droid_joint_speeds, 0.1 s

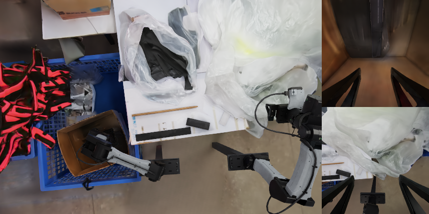R joints -12 78 98 -85 -7 -11, 274 -268 1062, 43 3 -90, 1 -100 -3, 98. L joints 65 174 83 -2 1 -41, 144 526 428, 0 -5 -100, 96 27 -2, 65. Camera 258 215 2019, 4 -1 -100, -6 -100 1

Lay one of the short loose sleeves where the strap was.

[0.00, 0.00, 0.00, 0.00, 0.00, 0.00, 0.00, -0.02, -0.82, -0.53, -0.26, -0.03, 0.62, 0.34]
